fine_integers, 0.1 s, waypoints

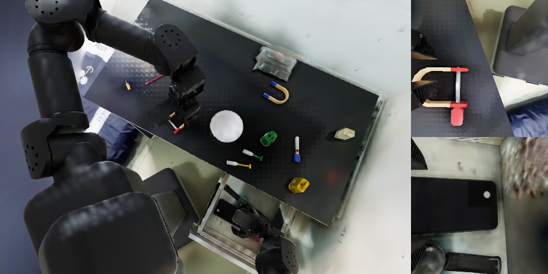R 279 -184 -216, -28 29 -91, 85 53 -10, 86. L 272 259 63, -17 -4 -98, -20 98 0, 30. Camera 228 19 808, 11 19 -98, 87 -49 0
27930,-18440,-21618,-13533,-23792,-1586,8596,27197,25865,6310,3035,-29471,324,3027

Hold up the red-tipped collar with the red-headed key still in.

28247,-18383,-17836,-13619,-23786,-1546,8631,27192,25753,4419,2905,-29547,262,2989
